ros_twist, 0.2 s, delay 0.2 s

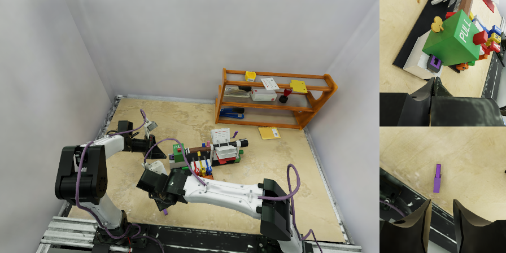R 117 151 95, 26 29 -92, 63 -78 -7, 30. L 310 191 96, 24 -90 -37, -62 -44 65, 0. Camera -83 53 819, 62 4 -79, 8 -100 2

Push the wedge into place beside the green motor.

right_twist: {linear: {x: -0.023, y: 0.016, z: -0.026}, angular: {x: -0.03, y: -0.01, z: -0.05}}
right_gripper: {position: 0.030}
left_twist: {linear: {x: 0.000, y: 0.000, z: 0.000}, angular: {x: 0.00, y: 0.00, z: 0.00}}
left_gripper: {position: 0.000}
